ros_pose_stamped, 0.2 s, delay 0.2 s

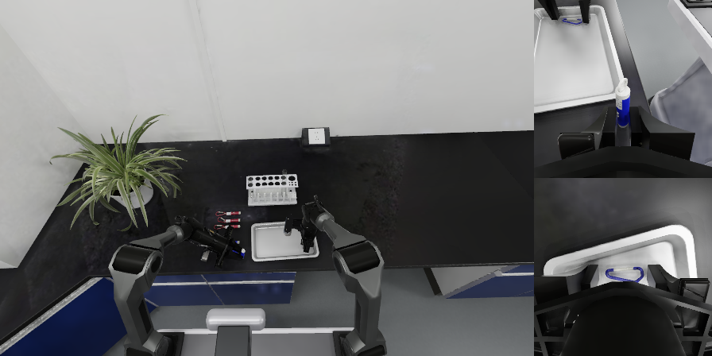R 366 -191 17, 2 0 -100, -98 22 -2, 55. L 294 70 46, -16 -75 -65, -98 17 5, 12. Camera -56 -58 921, 63 2 -77, 0 -100 -3
right_pose: {position: {x: 0.3664, y: -0.1914, z: 0.0175}, orientation: {x: -0.625, y: 0.780, z: -0.007, w: 0.010}}
right_gripper: {position: 0.0554}
left_pose: {position: {x: 0.2944, y: 0.0697, z: 0.0460}, orientation: {x: 0.594, y: -0.685, z: 0.252, w: 0.337}}
left_gripper: {position: 0.0121}

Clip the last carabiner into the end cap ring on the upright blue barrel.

right_pose: {position: {x: 0.3677, y: -0.1873, z: 0.0174}, orientation: {x: -0.623, y: 0.782, z: -0.003, w: 0.009}}
right_gripper: {position: 0.0562}
left_pose: {position: {x: 0.2943, y: 0.0698, z: 0.0460}, orientation: {x: 0.594, y: -0.685, z: 0.252, w: 0.337}}
left_gripper: {position: 0.0000}
